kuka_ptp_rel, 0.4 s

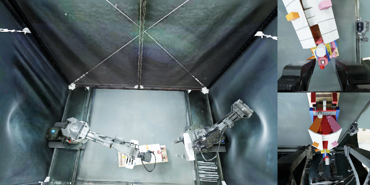R joints 38 -42 47 -20 56 -141, -106 -232 219, -8 55 -83, -99 -12 1, 61. L joints -18 20 -19 0 88 -9, -143 39 197, -1 -1 -100, -98 18 0, 33. Camera -229 15 1235, 45 -1 -89, 2 -100 2

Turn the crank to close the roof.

R: GRIP(61.8)
L: PTP_REL {A1 0.08, A2 0.00, A3 -0.12, A4 -0.19, A5 0.18, A6 -2.04}
L: GRIP(34.1)
